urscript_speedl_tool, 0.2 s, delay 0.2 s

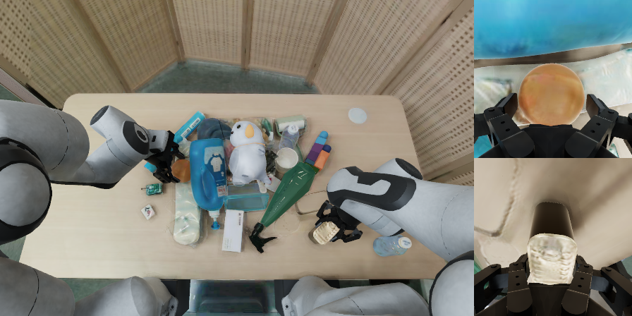R 278 848 87, -33 88 -33, 68 -1 -73, 47. L -206 874 301, 48 86 -16, -10 -13 -99, 85. Camera 905, 0 93 37, 100 0 0

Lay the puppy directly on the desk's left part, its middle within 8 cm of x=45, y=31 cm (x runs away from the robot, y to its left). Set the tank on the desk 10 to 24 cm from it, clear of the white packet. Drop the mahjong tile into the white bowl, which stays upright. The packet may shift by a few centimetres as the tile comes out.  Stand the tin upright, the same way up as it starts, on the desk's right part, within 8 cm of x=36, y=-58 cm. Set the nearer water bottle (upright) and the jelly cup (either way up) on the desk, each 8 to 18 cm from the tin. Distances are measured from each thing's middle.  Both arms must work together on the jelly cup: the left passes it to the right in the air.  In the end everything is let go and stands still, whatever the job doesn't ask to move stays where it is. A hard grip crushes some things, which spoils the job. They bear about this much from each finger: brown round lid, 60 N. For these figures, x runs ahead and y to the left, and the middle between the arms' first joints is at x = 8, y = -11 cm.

speedl(in_tool([0.227, 0.026, -0.138, 0.32, 0.01, 0.57]), a=5) # right
rq_move(235) # right
speedl(in_tool([0.000, 0.000, 0.000, 0.00, 0.00, 0.00]), a=5) # left
rq_move(0) # left
